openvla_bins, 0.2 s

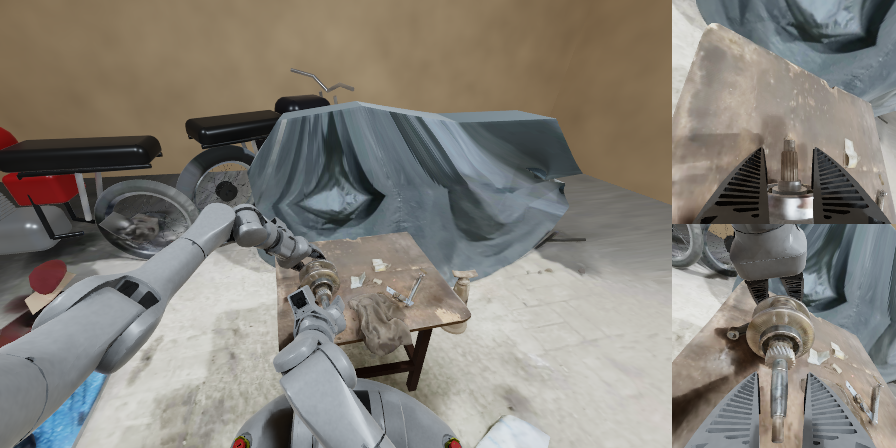R -23 223 737, 7 2 100, 87 -49 -5, 61. L -72 131 901, 40 39 83, 81 -58 -11, 61. Base. Camera 628, 0 -87 -50

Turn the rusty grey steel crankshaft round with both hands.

128 129 132 127 127 129 132 132 131 136 128 128 127 132 128 128 128
